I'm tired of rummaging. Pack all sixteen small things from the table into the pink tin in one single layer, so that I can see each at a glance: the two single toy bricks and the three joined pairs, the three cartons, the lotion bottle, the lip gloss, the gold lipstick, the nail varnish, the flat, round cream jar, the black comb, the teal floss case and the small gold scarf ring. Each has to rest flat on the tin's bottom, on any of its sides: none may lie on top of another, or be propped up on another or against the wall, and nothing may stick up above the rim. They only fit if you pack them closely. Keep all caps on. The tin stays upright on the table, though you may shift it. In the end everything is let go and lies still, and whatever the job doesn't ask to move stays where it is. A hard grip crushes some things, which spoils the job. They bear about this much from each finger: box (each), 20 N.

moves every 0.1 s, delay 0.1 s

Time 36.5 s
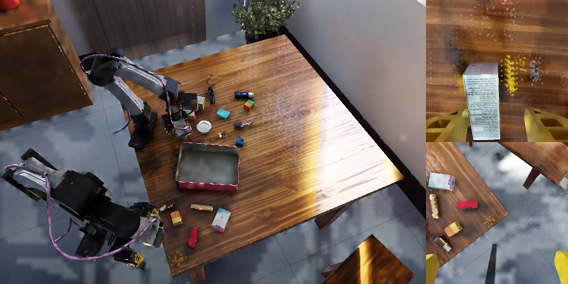C557 R458696302544589489474501403093 L460765440500600493412496452044

L508502501
L505502501
L503501501
hold
hold
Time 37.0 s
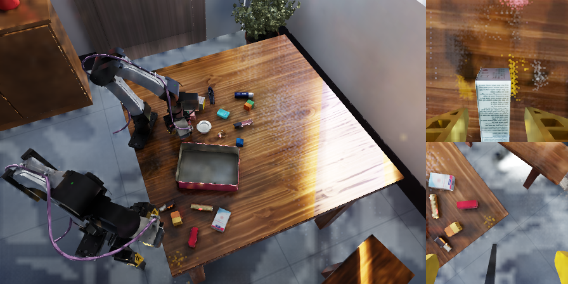C557 R458696302544589489474501403093 L463766440502600493413499451044

hold
hold
L499500500500500501495
L499500500500500501495
L499500500500500501495
L499499500500500500495
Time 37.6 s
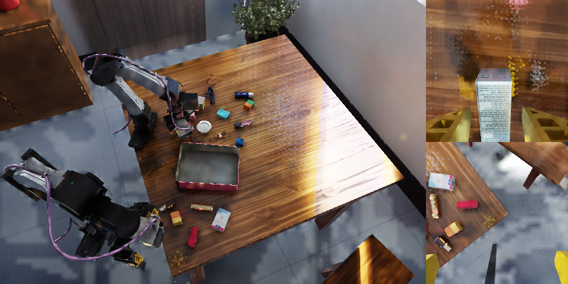C557 R458696302544589489474501403093 L463766440502600493413498450039

L500499500500500500495
L500499500500500500495
L499499500500500500495
L500499500500500500495
L500499500500500500495
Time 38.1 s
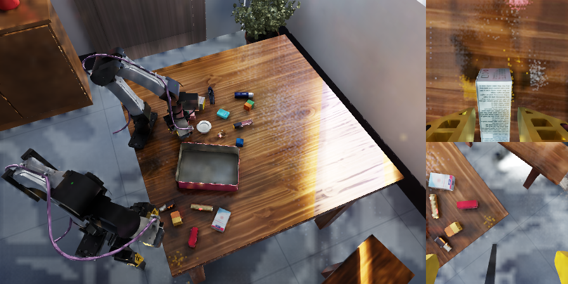C557 R458696302544589489474501403093 L463766440502600493413498450031

L500499500500500500495
L500499500500500500495
L500499500500500500495
L500499500500500500495
L500499500500500500495
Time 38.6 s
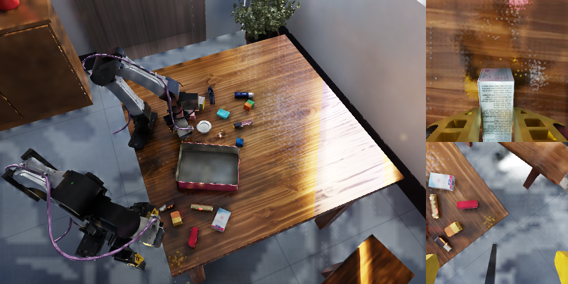C557 R458696302544589489474501403093 L463766440502600493413498450023

L500499500500500500495
L500499500500500500495
L500499500500500500495
L500499500500500500495
L494490500500500503508
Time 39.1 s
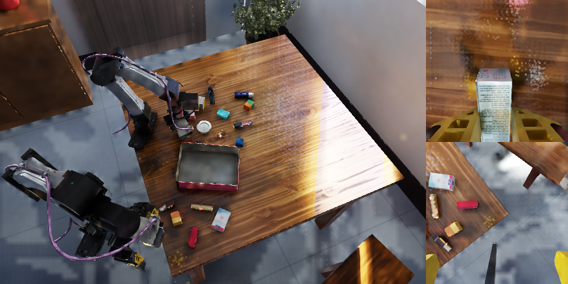C557 R458696302544589489474501403093 L463766440502600493413498450020

L487480500500500506500
L488458500500500506500
L490441500500500504500
L501445495501502501500
L506458490501504501500
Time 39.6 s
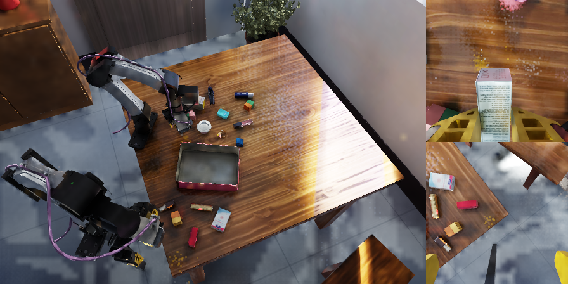C557 R458696302544589489474501403093 L463753440502600493413498450020

L520479472501509502500
L535491456501513502500
L546496443502516502500
L553497438502516500500
L557495436502517499500
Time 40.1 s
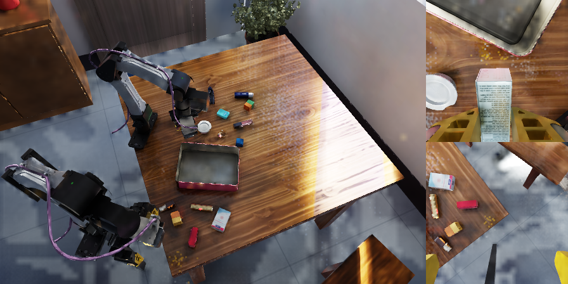C557 R458696302544589489474501403093 L473745427497600495406495465020

L557496436502517499500
L555497437502518499500
L550498438503519501500
L545499441504520503500
L542500442505522504500
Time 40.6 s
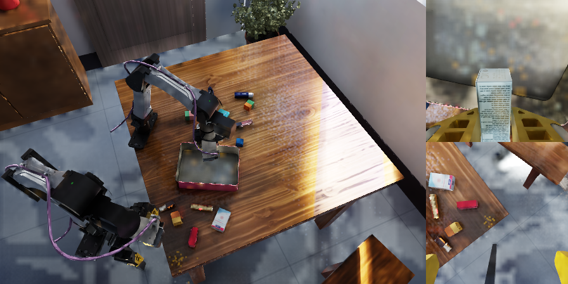C557 R458696302544589489474501403093 L498743400499600497401498487020

L533505452504520503500
L525510462504517503500
L512519476504512503500
L508525483503508503500
L500523490503506503500
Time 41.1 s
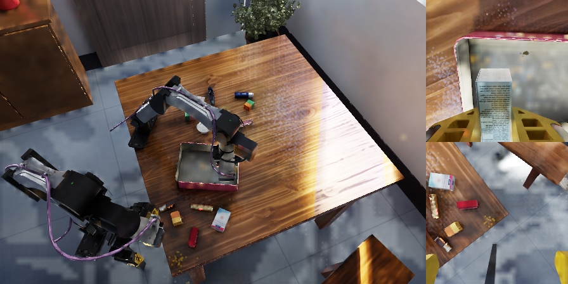C557 R458696302544589489474501403093 L514744382500600498400500503020

L499517492502505502500
L500510492501505501500
L500508492500505501500
L500508492501505501500
L499508492501505501500
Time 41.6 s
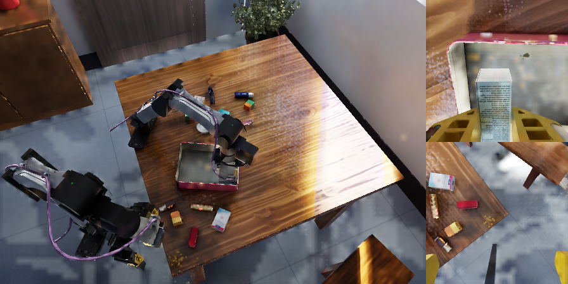C557 R458696302544589489474501403093 L514747382498600500400498504020

L499508493501504501500
L498506496501503501500
L500503499
hold
hold
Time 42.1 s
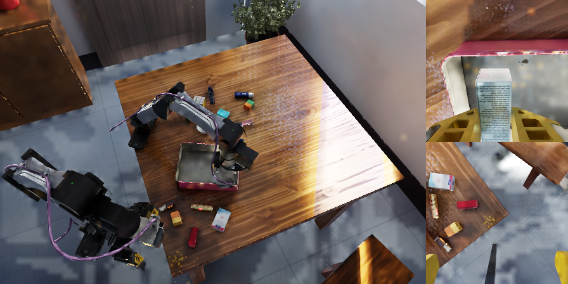C557 R458696302544589489474501403093 L513749380497600501400497508020

hold
L504506500498500499500
L507513499497500498500
L507522498496500498500
L505529498496500498500
L505529498495499498500
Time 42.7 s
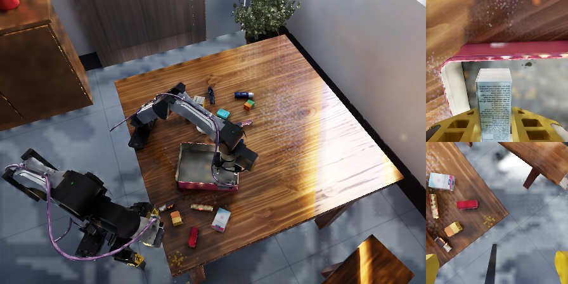C557 R458696302544589489474501403093 L514753380498600500400498509020

L506524496494499498500
L507515495494499498500
L506512496493499498500
L503513497494499499500
L501515499494499501500
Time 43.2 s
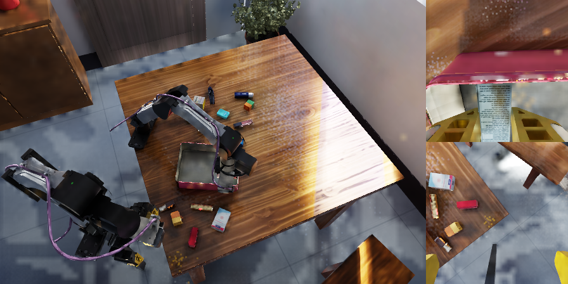C557 R458696302544589489474501403093 L514760379499600499400499510020

L501511497494499501500
L502508497494498500500
L499510499495498502500
L496511501496498503500
L496509501496498503500
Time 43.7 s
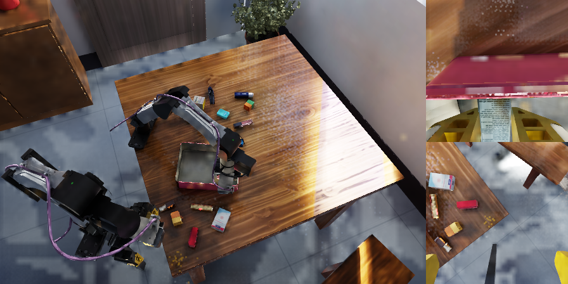C557 R458696302544589489474501403093 L514763379500600498401500510020

L497508501496498502500
L498507500496498502500
L498505499496498502500
L499504499496498502500
L499504499496498502500
